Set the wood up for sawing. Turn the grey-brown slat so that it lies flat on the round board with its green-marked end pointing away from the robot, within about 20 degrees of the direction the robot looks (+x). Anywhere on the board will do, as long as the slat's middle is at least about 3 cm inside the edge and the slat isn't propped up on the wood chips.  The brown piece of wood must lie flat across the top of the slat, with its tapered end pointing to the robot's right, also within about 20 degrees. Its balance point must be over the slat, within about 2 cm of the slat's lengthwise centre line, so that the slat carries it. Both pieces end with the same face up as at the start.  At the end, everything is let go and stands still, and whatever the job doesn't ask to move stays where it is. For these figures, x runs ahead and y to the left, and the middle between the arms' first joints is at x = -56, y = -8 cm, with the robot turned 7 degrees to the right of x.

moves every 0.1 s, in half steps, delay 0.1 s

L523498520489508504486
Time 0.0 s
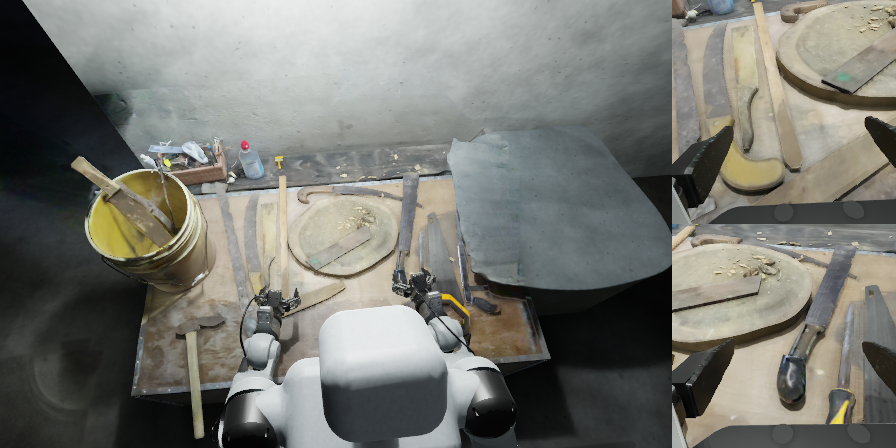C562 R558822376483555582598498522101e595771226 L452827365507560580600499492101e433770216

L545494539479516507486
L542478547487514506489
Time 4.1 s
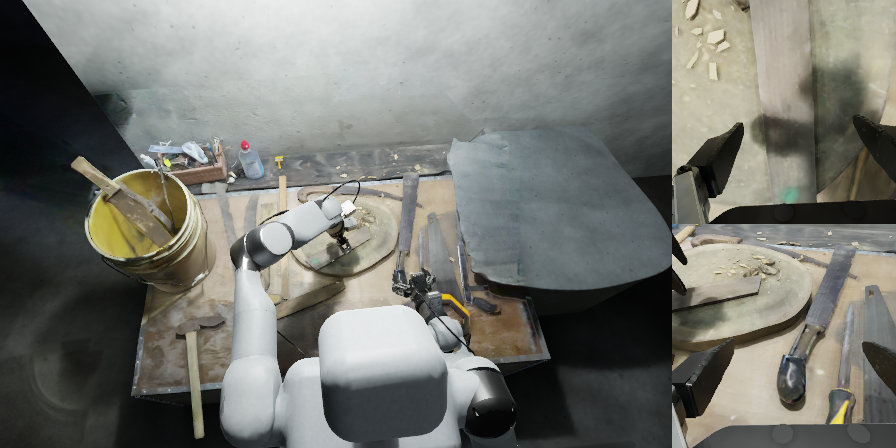C562 R558822376483555582598498522101e595771226 L503841409512599506553499415087e454709344

L499536510
L503528508
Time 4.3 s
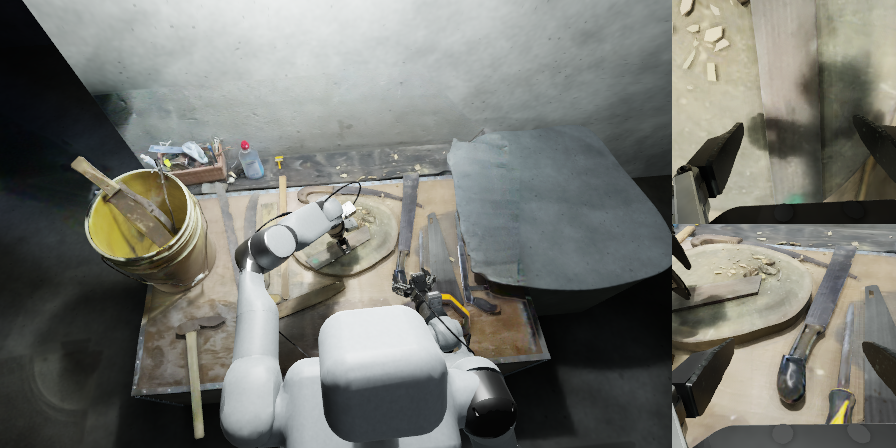C562 R558822376483555582598498522101e595771226 L503845410510599506552500415087e456713343

L505518507
L506514503
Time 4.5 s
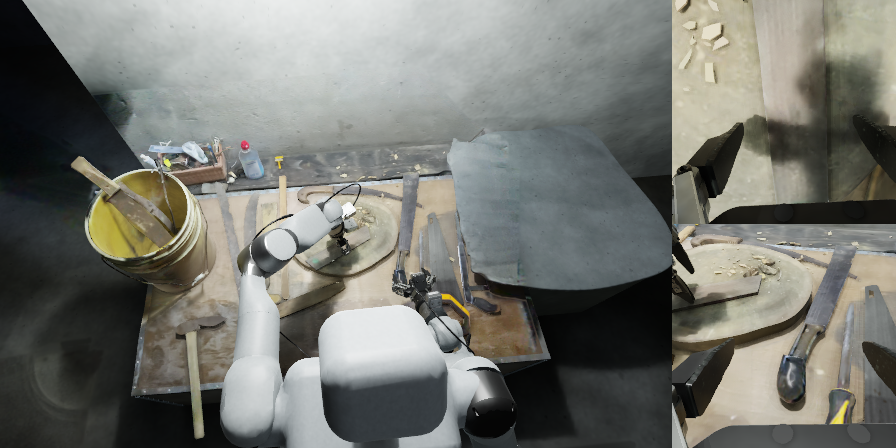C562 R558822376483555582598498522101e595771226 L503847410510599506552500415087e456717343

L506514503
L506514501
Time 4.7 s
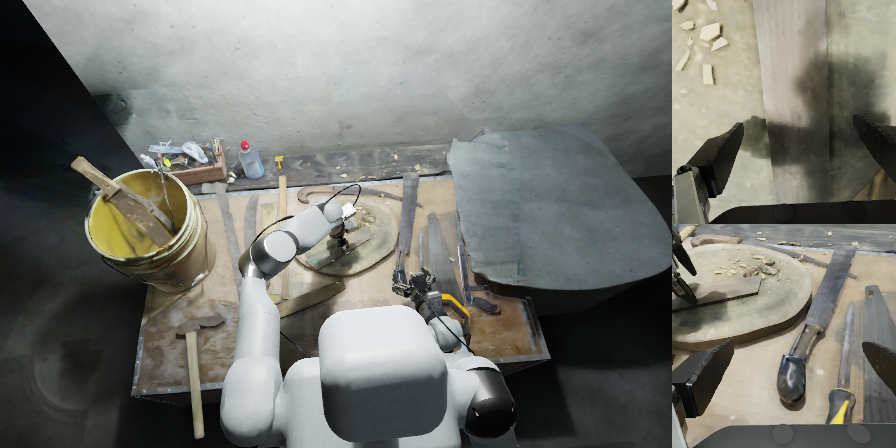C562 R558822376483555582598498522101e595771226 L503849411510599506552500415087e456719342

L506514501
L504514501
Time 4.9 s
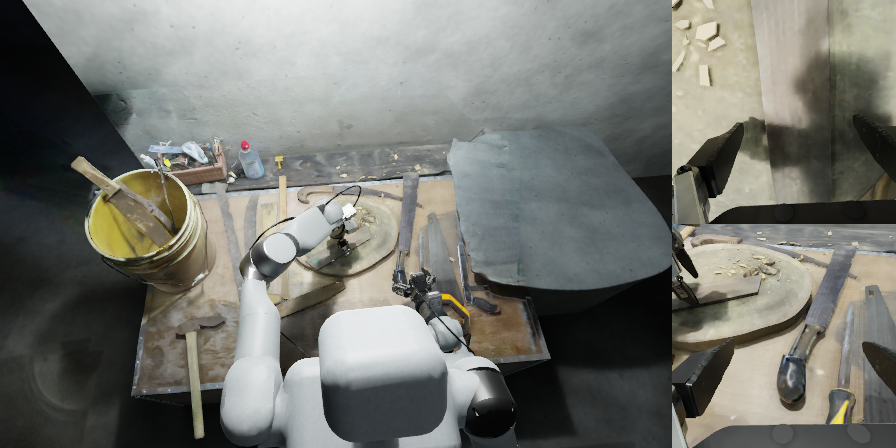C562 R558822376483555582598498522101e595771226 L503850411510599506552500415087e456721342

L506514501
L504506501498500500460
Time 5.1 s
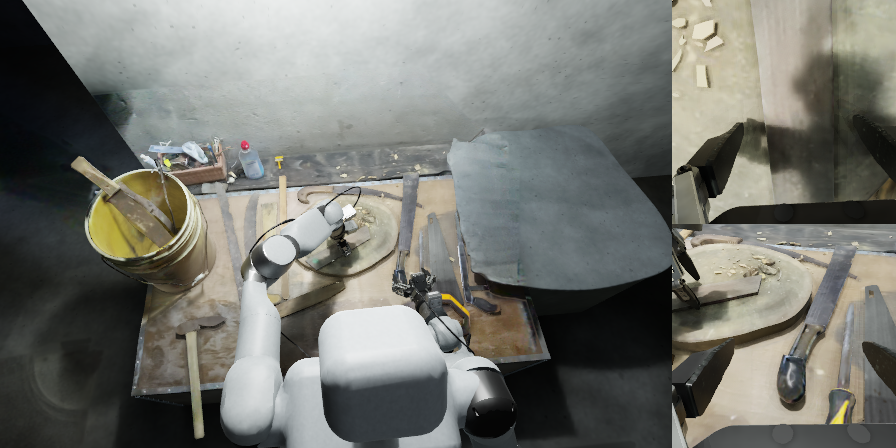C562 R558822376483555582598498522101e595771226 L503852411510599506552500415087e456725341

L506502499498498500460
L506498501500498498463
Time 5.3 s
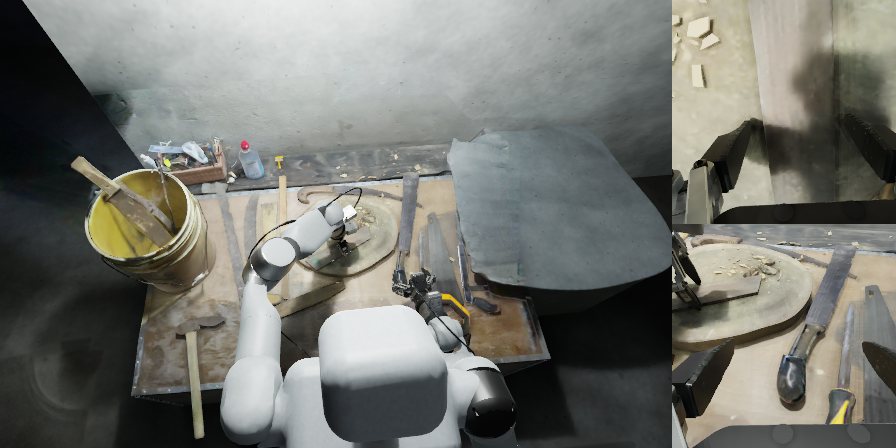C562 R558822376483555582598498522101e595771226 L503852411510599505553499415057e456726340

L504500501500500498481
L502502498500500498483
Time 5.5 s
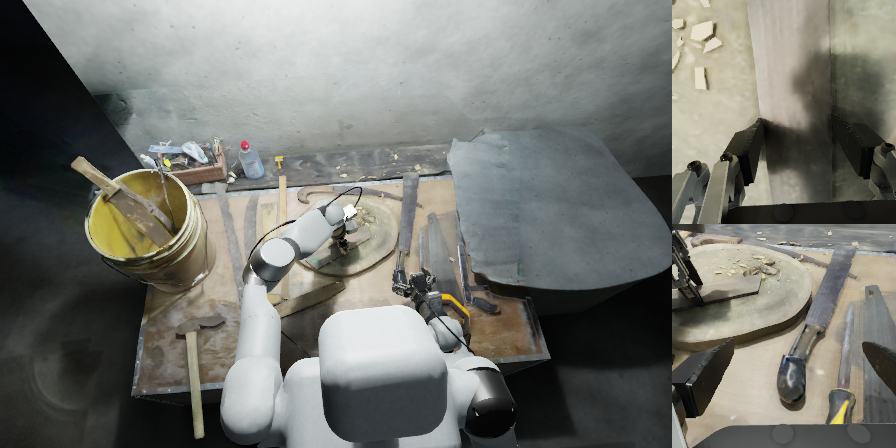C562 R558822376483555582598498522101e595771226 L503852411510599506553500415056e456727340

L500502498500500500483
L500502498500500500483
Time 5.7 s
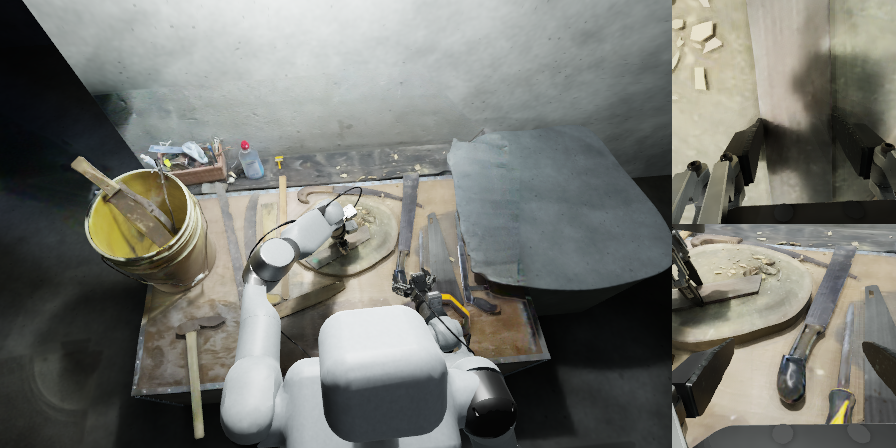C562 R558822376483555582598498522101e595771226 L503852411510599506553500415056e455726340

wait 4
L496480497500506500490
L493458495500512500490
L482454495500524500490
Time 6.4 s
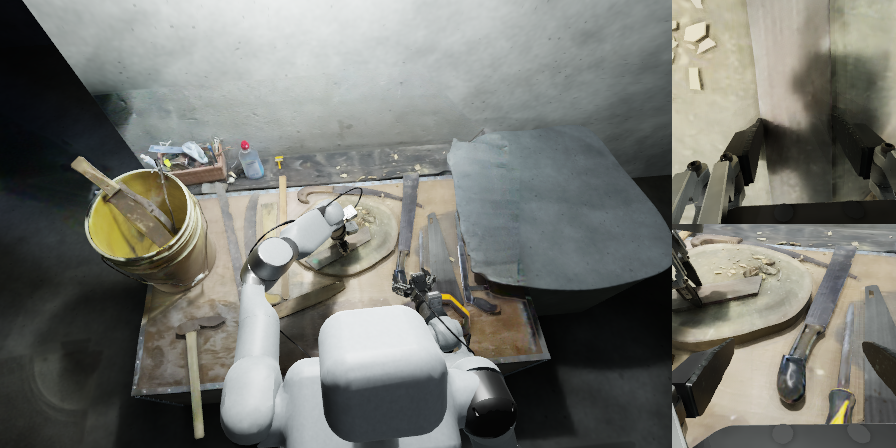C562 R558822376483555582598498522101e595771226 L503849409511599505549499413056e453723341

L475464494502534500490
L469480489502536502490
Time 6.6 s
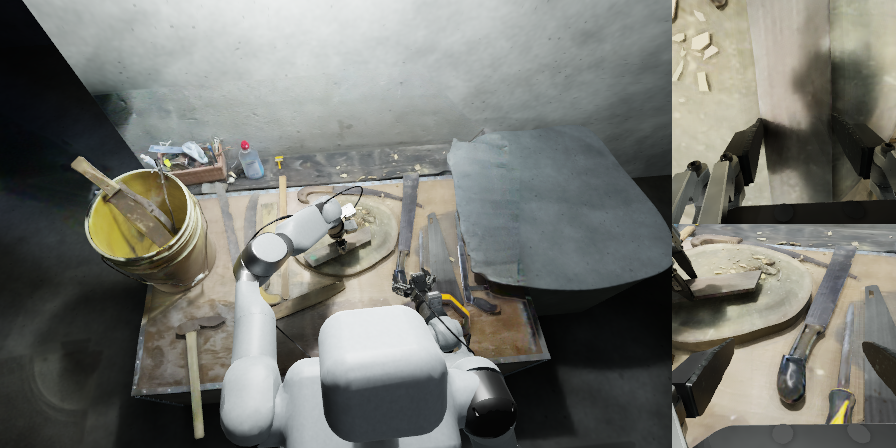C562 R558822376483555582598498522101e595771226 L502846409512599504541499409056e451720342

L471486490500538502490
L473490492500538502490
